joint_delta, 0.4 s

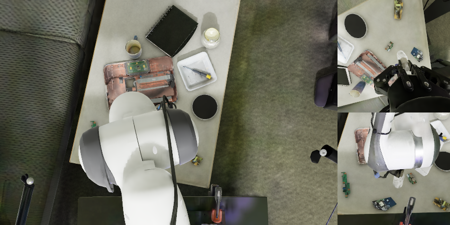R joints 13 58 2 -131 9 190 -54, 390 101 119, -2 -1 -100, -85 53 2, 28. Camera 265 20 1470, 15 0 -99, 0 -100 0

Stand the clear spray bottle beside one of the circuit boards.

R559493493484461517448473
